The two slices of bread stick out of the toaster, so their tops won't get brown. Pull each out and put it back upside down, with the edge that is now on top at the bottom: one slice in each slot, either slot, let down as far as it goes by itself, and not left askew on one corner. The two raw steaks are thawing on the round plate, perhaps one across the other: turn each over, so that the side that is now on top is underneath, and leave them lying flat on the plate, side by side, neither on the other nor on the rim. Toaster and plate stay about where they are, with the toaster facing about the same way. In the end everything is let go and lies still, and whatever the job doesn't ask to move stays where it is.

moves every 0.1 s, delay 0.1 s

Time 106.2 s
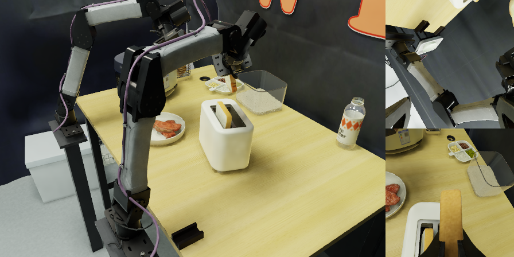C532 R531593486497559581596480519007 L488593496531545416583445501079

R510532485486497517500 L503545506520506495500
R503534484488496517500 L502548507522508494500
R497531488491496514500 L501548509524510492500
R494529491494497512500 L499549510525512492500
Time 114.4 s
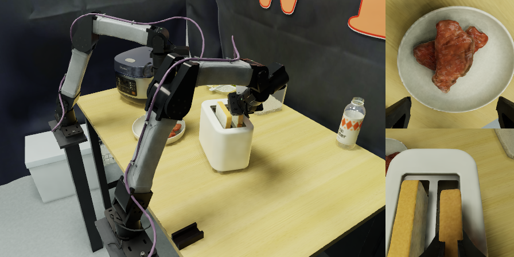C532 R536626482481567572597502524007 L473642518499600499473499404079

R500497498499501498525 L501525498500503498500
R501496498499501498515 L501532498500504498500
R501496497 L506528497499503495500
R501489498 L511522498499502493500
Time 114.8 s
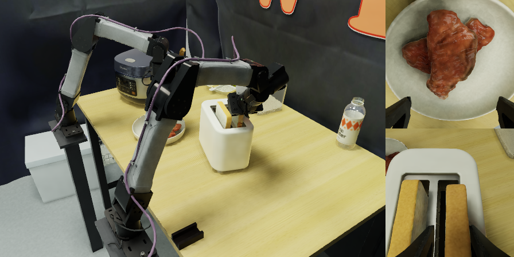C532 R536627482481567572597502524031 L470652517496600500470498405079

R500481498 L512520498499502494500
R500471498 L511517498499501495500
R501466498 L509516498499501496500
R500473497 L506513499
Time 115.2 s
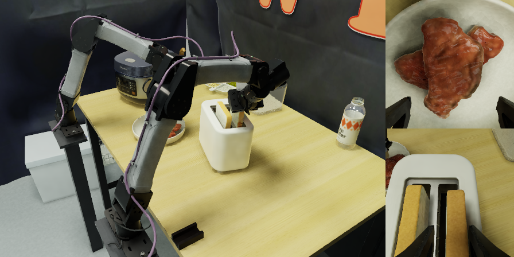C532 R537620482482566573597500523031 L472658517499600499469499405079

R498480496 L505511499
R497486495497501501500 L505509499
R499486496 L504508499
R500491497 L502507499
